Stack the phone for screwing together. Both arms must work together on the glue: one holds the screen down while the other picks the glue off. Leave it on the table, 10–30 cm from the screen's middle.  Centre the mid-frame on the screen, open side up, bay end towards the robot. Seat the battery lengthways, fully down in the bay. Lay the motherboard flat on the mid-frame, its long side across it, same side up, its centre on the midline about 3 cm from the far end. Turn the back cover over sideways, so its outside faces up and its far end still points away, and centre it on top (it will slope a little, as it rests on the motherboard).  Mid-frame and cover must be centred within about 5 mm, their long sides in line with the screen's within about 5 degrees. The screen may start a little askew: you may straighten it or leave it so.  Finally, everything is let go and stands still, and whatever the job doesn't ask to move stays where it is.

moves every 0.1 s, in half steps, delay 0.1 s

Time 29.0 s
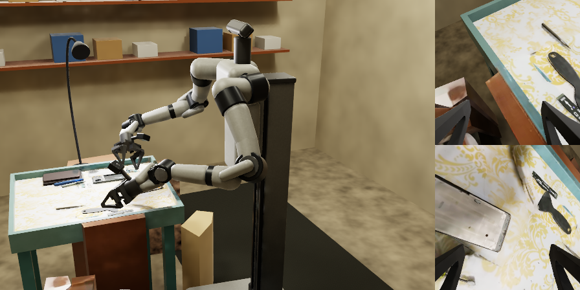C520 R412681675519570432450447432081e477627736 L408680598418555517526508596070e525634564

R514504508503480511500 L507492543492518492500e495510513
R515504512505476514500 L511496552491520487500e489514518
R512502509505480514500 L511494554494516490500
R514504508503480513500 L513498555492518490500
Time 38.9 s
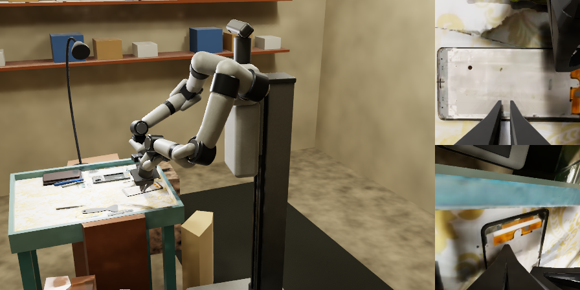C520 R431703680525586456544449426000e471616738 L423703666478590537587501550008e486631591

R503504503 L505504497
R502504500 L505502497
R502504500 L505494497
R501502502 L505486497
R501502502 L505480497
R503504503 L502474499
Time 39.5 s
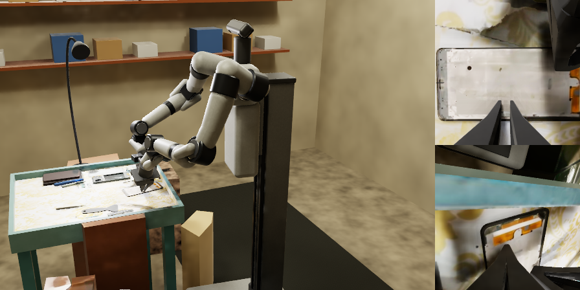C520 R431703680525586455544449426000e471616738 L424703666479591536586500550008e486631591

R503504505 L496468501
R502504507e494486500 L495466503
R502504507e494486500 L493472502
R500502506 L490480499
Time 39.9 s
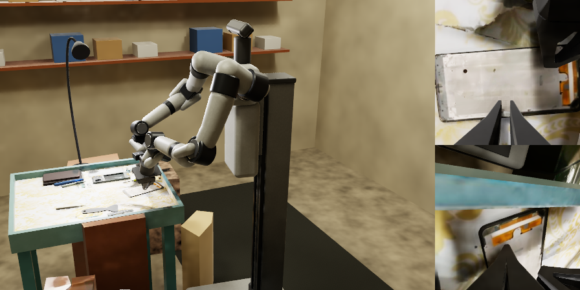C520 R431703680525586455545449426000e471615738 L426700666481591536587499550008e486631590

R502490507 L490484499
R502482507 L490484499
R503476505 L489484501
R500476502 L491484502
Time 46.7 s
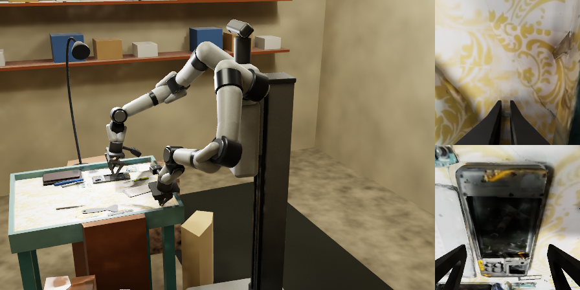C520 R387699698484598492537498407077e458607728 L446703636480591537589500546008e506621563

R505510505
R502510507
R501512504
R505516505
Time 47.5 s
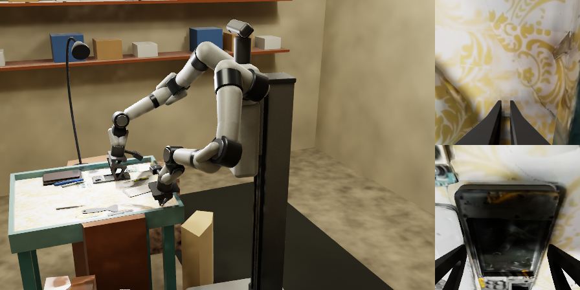C520 R388703700484599493537500407077e457608727 L446703636480591537589500546008e506621563

hold
hold
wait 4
R500496500500500500477 L500498502500500500533
R500496500500500500477 L500498502500500500533
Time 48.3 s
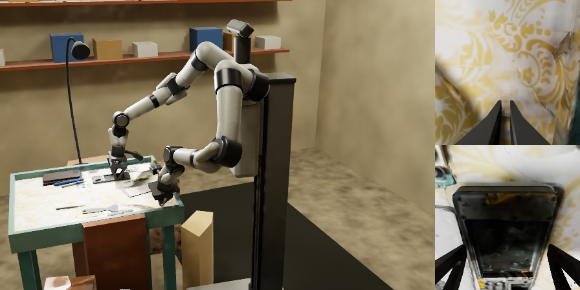C520 R388703699484599493537499407072e457608727 L446703636480591537589500546013e506621563

R500498500500500502487 L500498500500500500522
R500498500500500500489
R498498500502500500489
R498498500502500500489
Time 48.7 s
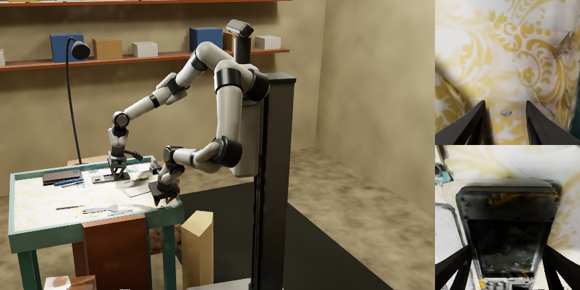C520 R388703699484598493537499407066e458608727 L446703636480591537589500546040e506621563

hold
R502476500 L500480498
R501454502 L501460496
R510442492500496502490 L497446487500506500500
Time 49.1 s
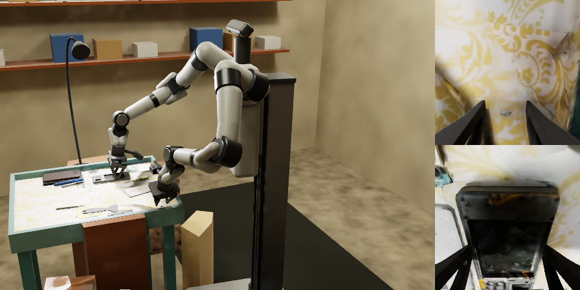C520 R389700698485599492536498407066e458606729 L446700637481591538589500546040e506619561

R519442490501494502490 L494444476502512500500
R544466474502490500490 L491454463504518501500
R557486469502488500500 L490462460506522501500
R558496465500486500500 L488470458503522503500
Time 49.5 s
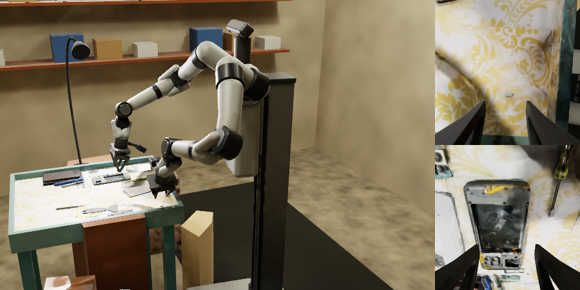C520 R396692693484598492543500410053e461600734 L446692632486589543594498535040e506611557

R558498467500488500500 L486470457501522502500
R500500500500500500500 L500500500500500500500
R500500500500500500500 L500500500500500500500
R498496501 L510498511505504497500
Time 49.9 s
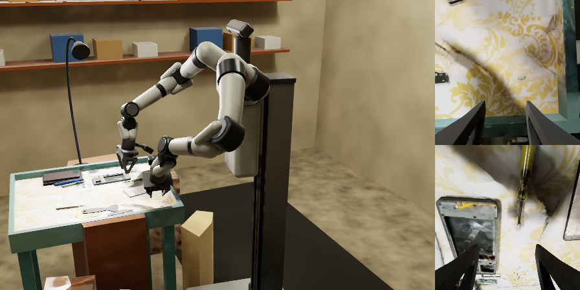C520 R401692691484598492546500411054e463598737 L444690628488589544596499528040e506605554

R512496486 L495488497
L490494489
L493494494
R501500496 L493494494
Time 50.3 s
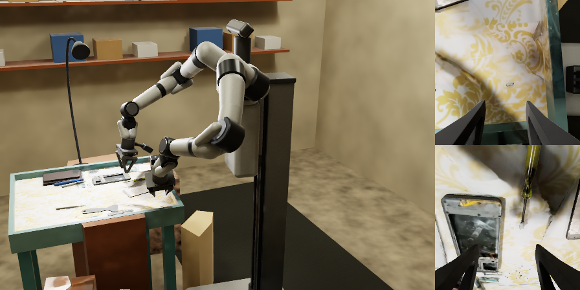C520 R401692690484598492547500412054e463598737 L446690630491588547596496526040e506605555

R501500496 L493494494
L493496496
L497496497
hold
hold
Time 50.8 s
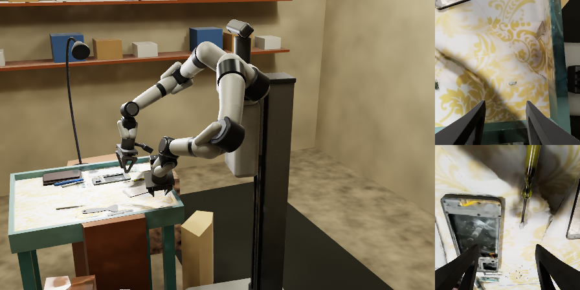C520 R401692690484598492547500412054e463598737 L445690629490588546596497526040e506605555

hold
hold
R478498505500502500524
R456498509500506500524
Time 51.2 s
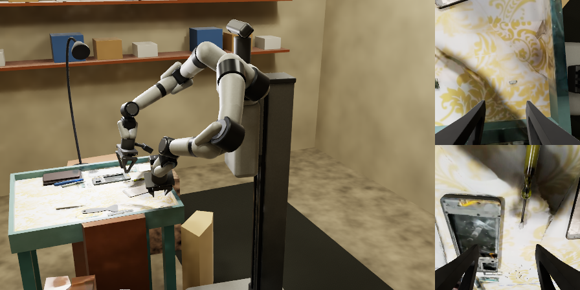C520 R401692690484598492546500411058e462598736 L445690629490588546596497527040e507605555

R441494512498508500514
R445492506
R450490502498504500500
R460490502
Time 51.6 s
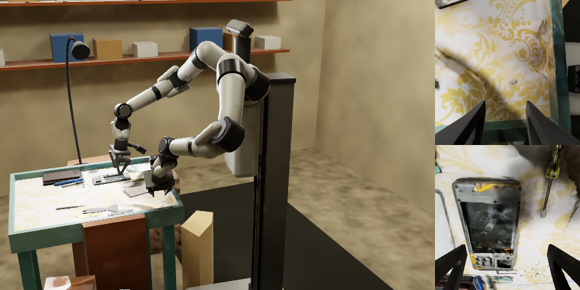C520 R392693693485599493542500409077e459602731 L445690629490588546596497527040e507605555

R467490500
R477490500500502502500
R483494502
R484500504
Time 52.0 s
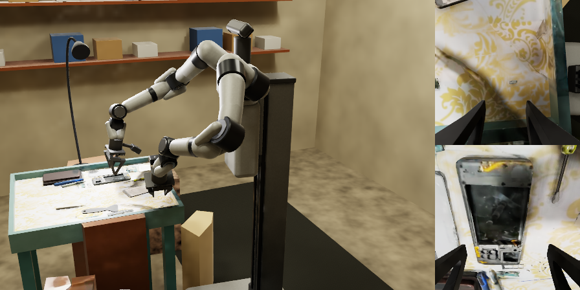C520 R388693693485599492541500409077e457603728 L445690629490588546596497527040e507605555

R482504506
R484504500498502500500
R485504500
R486500498
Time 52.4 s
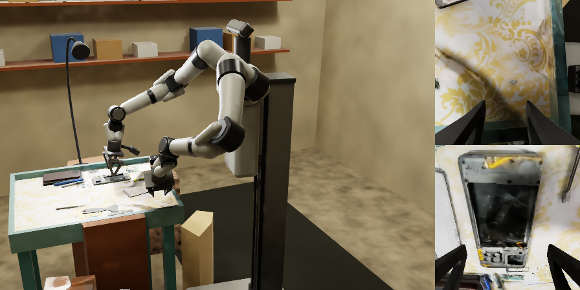C520 R386696694485599493541500409077e456605726 L445690629490588546596497527040e507605555

R489496501
R492492500
R491490502
R493490502
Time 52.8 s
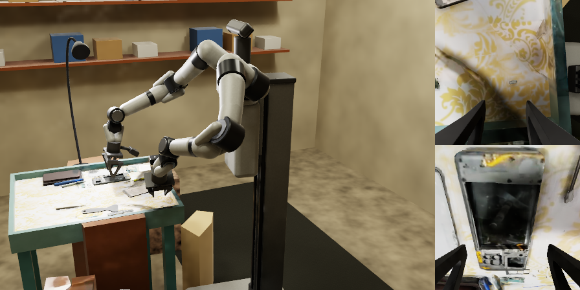C520 R386697694485599493541500409077e455605725 L445690629490588546596497527040e507605555

R493490502
R493492502
R496494501
R498496501
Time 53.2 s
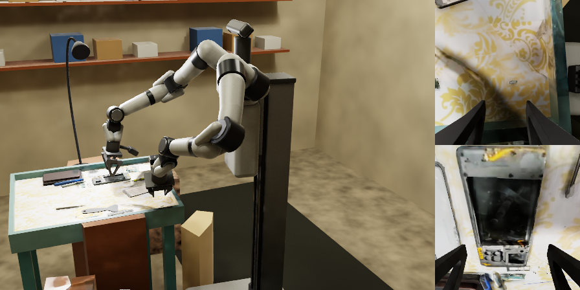C520 R385696694484599493540500408077e455605725 L445690629490588546596497527040e507605555

hold
hold
R513506505
R522514510
R524514512
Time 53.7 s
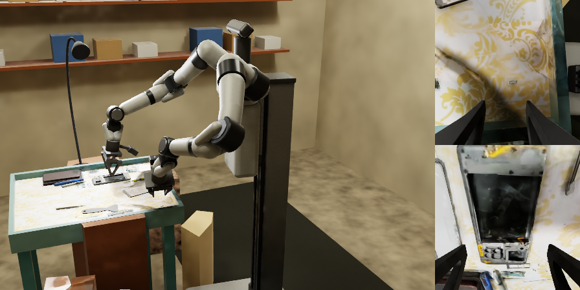C520 R384694693483598491541499409077e455605725 L445690629490588546596497527040e507605555

R527528517
R520528509
R516526504
R516524504
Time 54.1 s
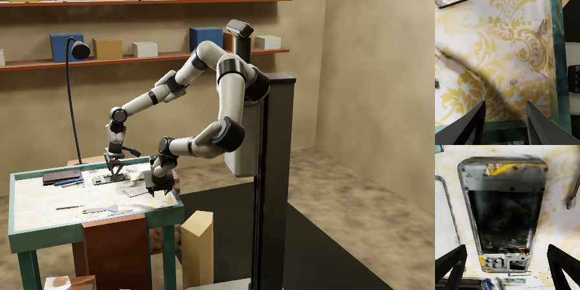C520 R387698695483598491540499408077e457606727 L445690629490588546596497527040e507605555

R513518505
R511518507
R509522506
R512524503
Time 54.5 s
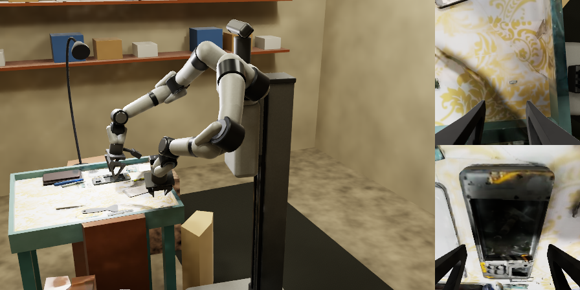C520 R387700697483598493540500408077e457607727 L445690629490588546596497527040e507605555

R513518497
R511512497
R508508500
R508508500
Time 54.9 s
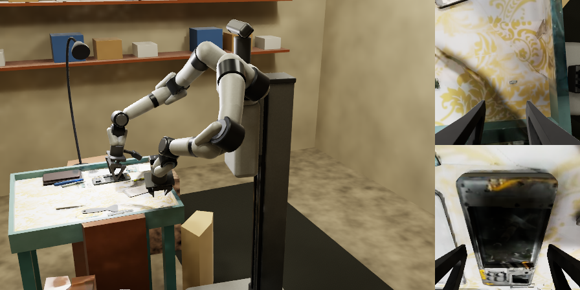C520 R388702696483598493540500408077e457607727 L445690629490588546596497527040e507605555

R508508500
R508508500
R508506500
R506504501
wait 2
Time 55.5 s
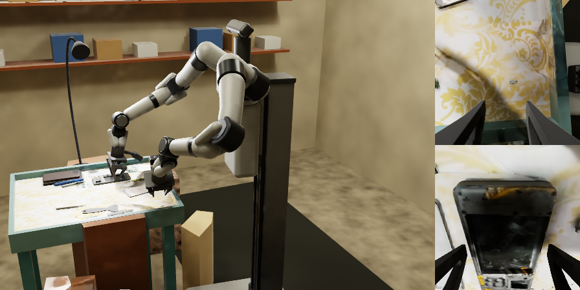C520 R389703696484598493540500408077e457608726 L445690629490588546596497527040e507605555

hold
R500500502
R500504500
hold
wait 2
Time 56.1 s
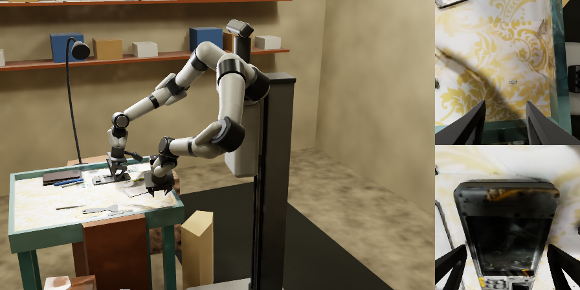C520 R389703696484598493540500408077e457608726 L445690629490588546596497527040e507605555

hold
hold
R500498500500500500478
R500498500500500500478
R500498500500500500487
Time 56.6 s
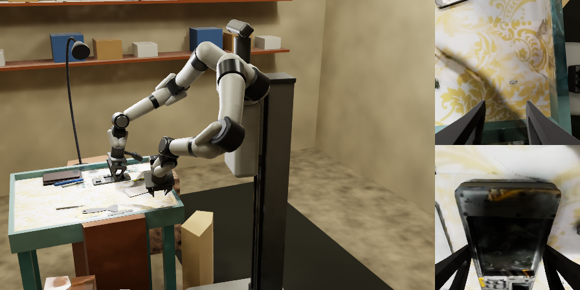C520 R389703696484598493540500408066e457608726 L445690629490588546596497527040e507605554

R500498500500500500489
R500498500500500500489
R500498500500500500489
R500478500 L495488486502510500500
R500456500 L492480473504518501500
R510442494 L483466444503526503500
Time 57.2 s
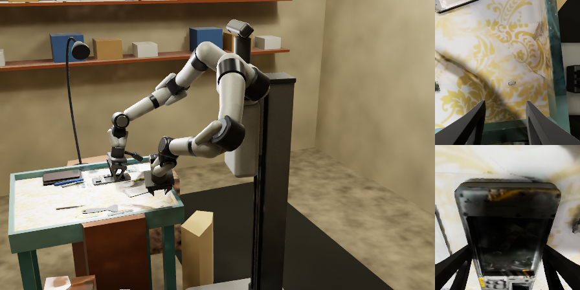C520 R390701694485599491541498409066e458606728 L445687628492587549598497520040e507602553

R513436497501498502490 L483462430503532503500
R533454484501492502490 L483462430501532502500
R552478476504488501490 L485466438502530500500
R554492475502490500490 L491472454504526499500
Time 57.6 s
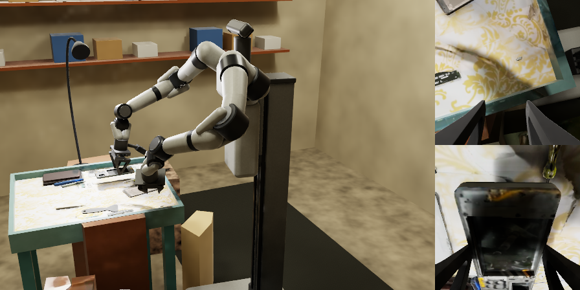C520 R397693690485598491545498411066e460601734 L441680616502585553600499498040e509594551

R553492472501490502490 L489472454504524501500
R556494475503490503490 L493474453504524501500
R559494470502490500490 L491474454502522500500
R550496474500492500490 L494482466500516500500
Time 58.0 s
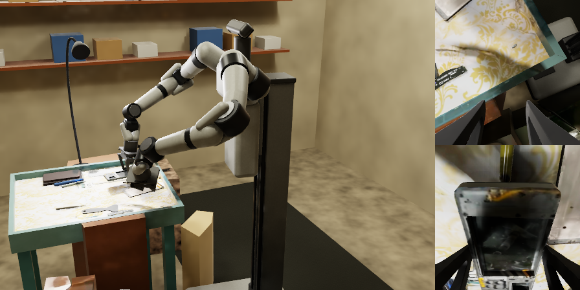C520 R408693683485598489552499415066e463599737 L439674607510583555598500482040e509591550

R540496481502494500490 L497488479502512500500
R533496484502494500490 L500492485502510500500
R528496487 L499494487500508498500
R521494489502496500490 L502496492500506498500
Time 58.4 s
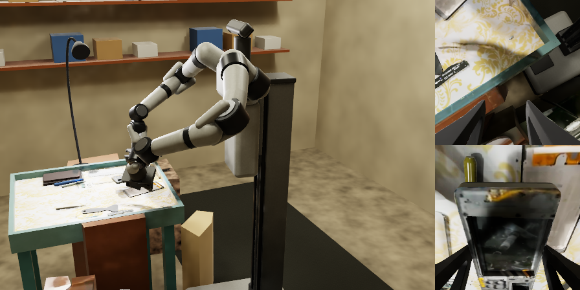C520 R416693679486598489556499417066e465598739 L438672604513583555597501475040e509590550

R516496496 L501498494
R509502496
R506506500
R507510498
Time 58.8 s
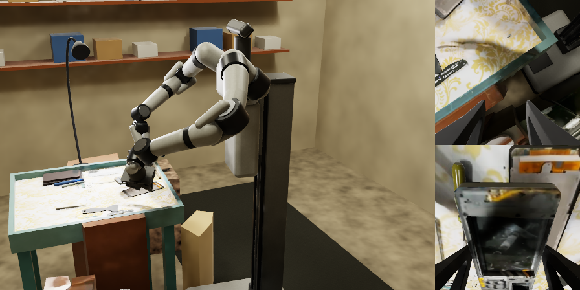C520 R418693678486598489557499418066e465598739 L438672603514583555597501475040e509590550

R506512500
R504512499
R502508499501498502490
R500504502
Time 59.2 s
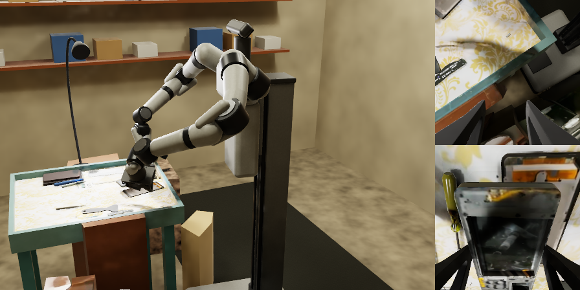C520 R419695678487598489557498418066e466599739 L438672603514583555597500474040e509590550

hold
hold
R498498500
R498498500
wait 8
R511502490
R523506481
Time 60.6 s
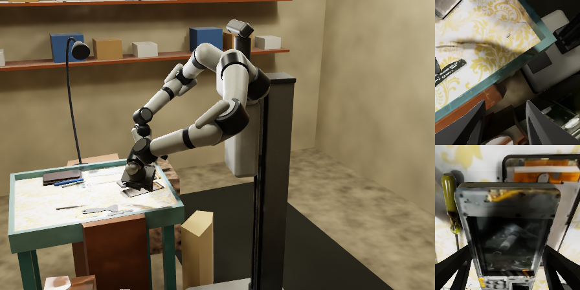C520 R419696678485598490557501418066e466600739 L438672603514583555597500474040e509590550

R536510474
R536510474497498497490
R525506482
R518502486
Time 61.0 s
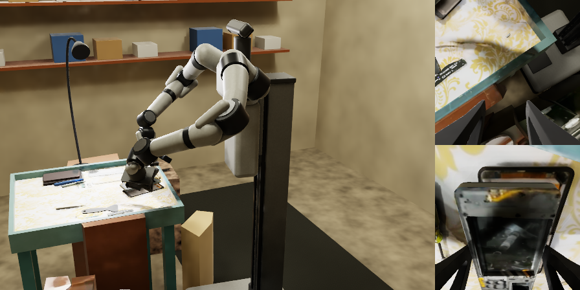C520 R425698674485598490558500419066e466601739 L438672603514583555597500474040e509590550

R513506489
R511510490
R510510492
R507512498
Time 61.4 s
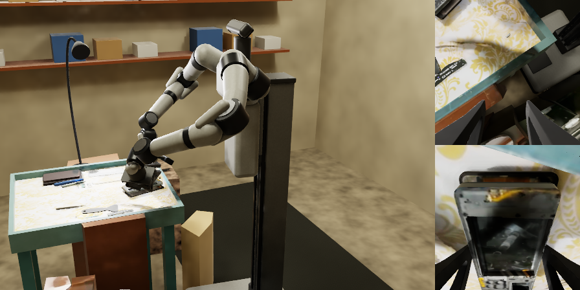C520 R427700672486598488558499419066e466603738 L438672603514583555597500474040e509590550

R501514502
R501514502
R502506500
hold
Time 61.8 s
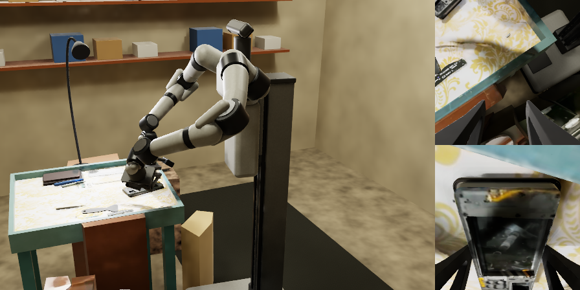C520 R426702672485598489558500419066e467604738 L438672603514583555597500474040e509590550

hold
hold
R502500500500498498520
R502500500500498498520
R500498498500500500516
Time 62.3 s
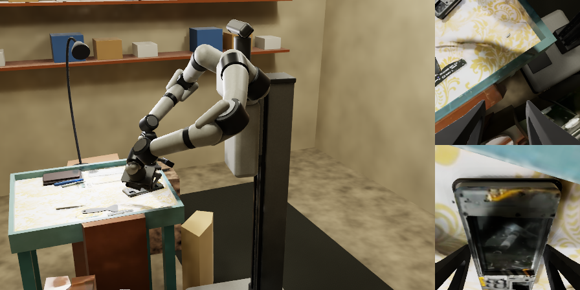C520 R426702672485598489558500419076e466604738 L438672603514583555597500474040e509590550

hold
hold
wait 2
R502486500
R501474502
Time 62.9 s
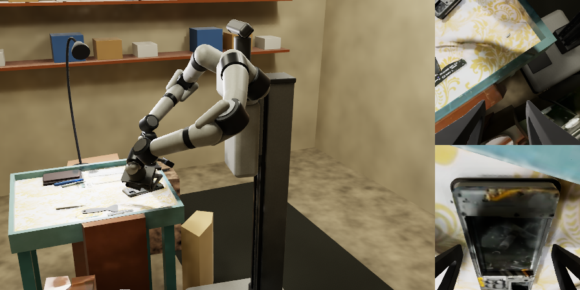C520 R427702672486598489558500419085e466604738 L438672603514583555597500474040e509590550

R501456502
R494444507
R483456533502506500500
R478474562502512500500
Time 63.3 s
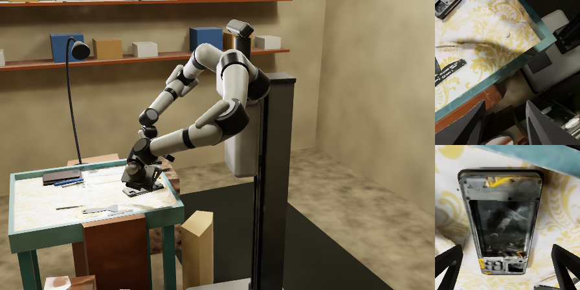C520 R427695672486598489558499419085e467599740 L438672603514583555597500474040e509590550

R476486568502512500500
R475488566500514500500
R471492567498516501500
R471492573500516502500
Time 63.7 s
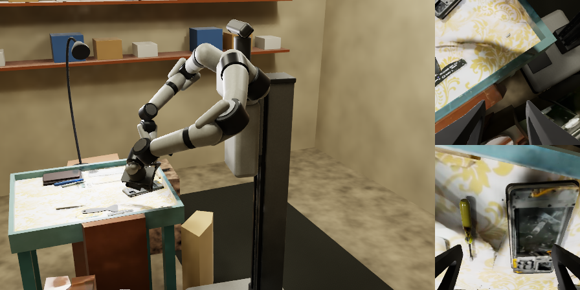C520 R424693684486599490552499415085e469593743 L438672603514583555597500474040e509590550

R472494577502516500500
R475496574500514500500
R473496572500514500500
R475496574500516500500
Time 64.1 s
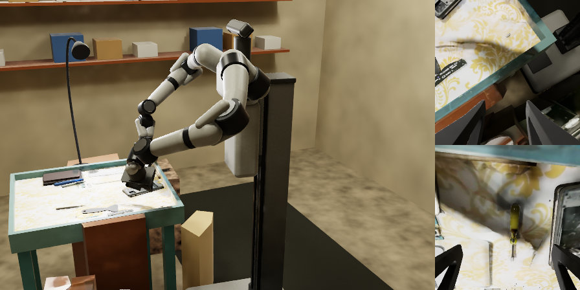C520 R418692700485599492542499409085e472588746 L438672603514583555597500474040e509590550

R475496574500516502500
R475496572500516502500
R479498567500514500500
R480498555500510500500
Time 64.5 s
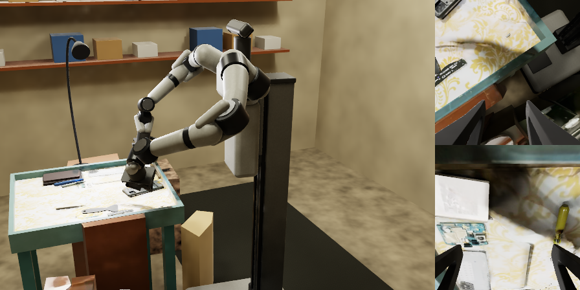C520 R414692713484599494532499405085e473586747 L438672603514583555597500474040e509590550

R483498543500508500500
R487498536500506500500
R490498531500506502500
R493496521
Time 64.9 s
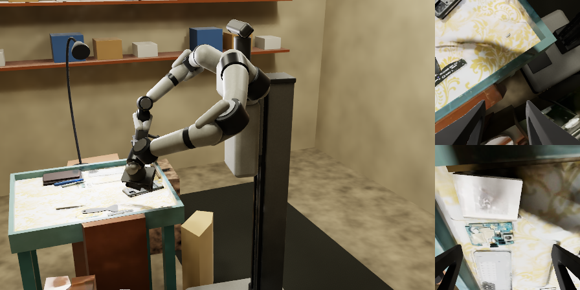C520 R411692720484599494528499404085e474586748 L438672603514583555597500474040e509590550

R494504515
R494508509
R496512509500502500500
R495512503
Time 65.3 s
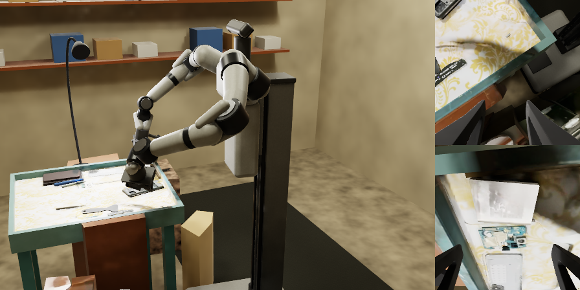C520 R411693724484599496527500404085e474586748 L438672603514583555597500474040e509590550

R493512502
R493510504
R496504501
R494498499
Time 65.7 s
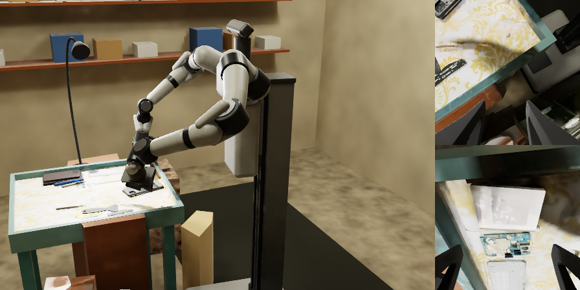C520 R411696724484599496526500404085e473588747 L438672603514583555597500474040e509590550

R494496499
R494496499
R494496499
R496498499
hold
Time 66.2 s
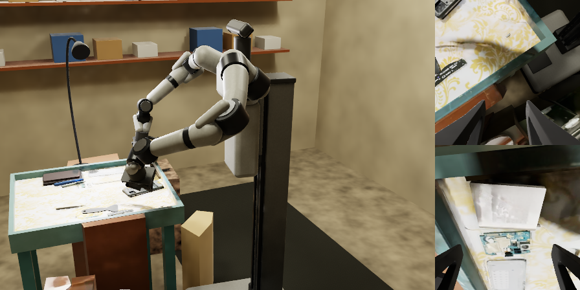C520 R410695724484599495526500404085e473588748 L438672603514583555597500474040e509590550

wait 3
R515504504500502500495
R531510506500504500495
R533510506
R531518508
